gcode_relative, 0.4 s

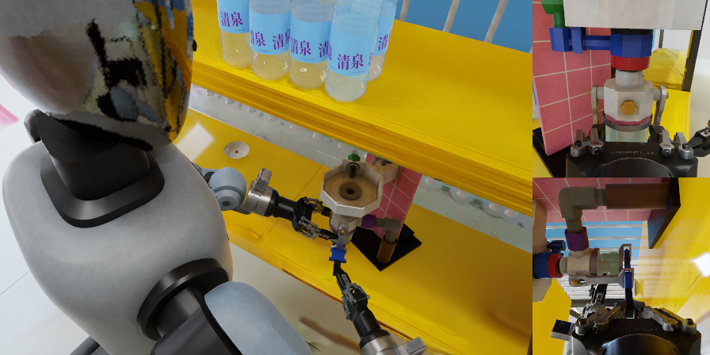R 397 -37 68, 32 95 0, -1 1 -100, 10. L 463 30 108, 64 -72 -29, -75 -67 1, 60. Camera -61 -361 924, 42 56 -71, 80 -60 0

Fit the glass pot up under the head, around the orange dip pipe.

T1 G91 G1 X8.8 Y8.1 Z-0.1 A0.0 B0.0 C0.0 S0.0
T2 G91 G1 X0.0 Y0.0 Z0.0 A0.0 B0.0 C0.0 S49.1
